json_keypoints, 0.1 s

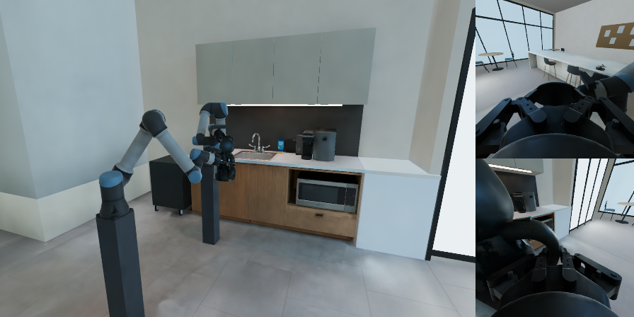R 510 -57 206, 63 69 -35, 74 -68 -1, 22. L 430 28 348, 70 -66 -26, -68 -73 4, 75. Camera 1099 -1557 611, -33 92 -22, 94 34 0
{"right": {"points": [434.2, -140.1, 247.7, 494.1, -42.7, 205.8, 525.4, -71.3, 205.4]}, "left": {"points": [346.0, 108.0, 379.1, 397.9, -6.5, 349.8, 462.5, 63.2, 346.0]}}

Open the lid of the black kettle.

{"right": {"points": [435.5, -140.3, 247.4, 500.3, -47.6, 206.0, 515.5, -60.6, 205.7]}, "left": {"points": [330.4, 145.0, 375.6, 382.1, 31.2, 343.5, 445.4, 101.6, 336.1]}}
